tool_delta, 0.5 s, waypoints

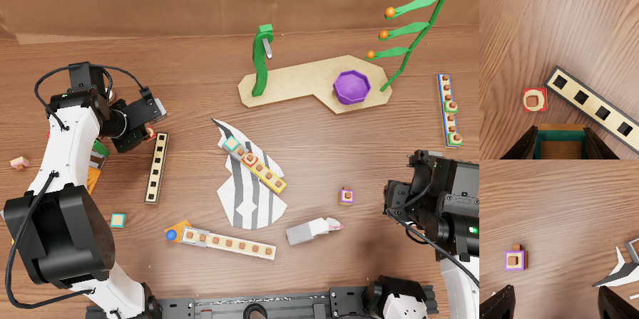R 331 713 188, 6 87 49, 99 0 -13, 57. L -231 765 350, 27 93 27, 49 11 -86, 31. Camera 888, 0 94 34, 100 0 0

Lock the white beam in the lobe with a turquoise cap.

R500500500500500500501 L505713478480507559469
